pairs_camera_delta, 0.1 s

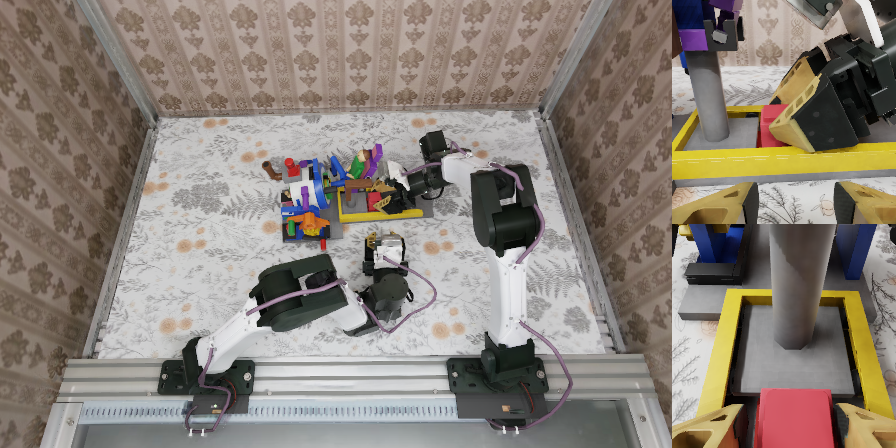R 105 -65 1071, -86 29 43, -7 -88 46, 39. L 111 31 992, 1 -85 52, 100 -2 -5, 35. Camera 948, -3 -49 -87

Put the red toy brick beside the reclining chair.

R: position x=+15 y=-9 z=-9 rotation rx=+0.1 ry=+0.1 rz=+0.2 grip=-1 | L: position x=+0 y=+0 z=+0 rotation rx=+0.0 ry=+0.1 rz=+0.0 grip=-1
